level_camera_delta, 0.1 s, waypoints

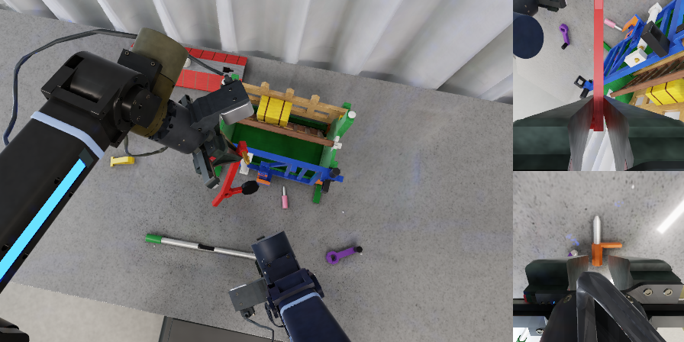R 43 752 -64, -9 100 3, 39 6 -92, 26. L -32 517 135, 63 76 -13, -31 40 87, 10. Camera 768, 1 98 21, 100 -1 0

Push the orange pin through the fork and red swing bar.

R500500501500500500497 L500500500501499501490
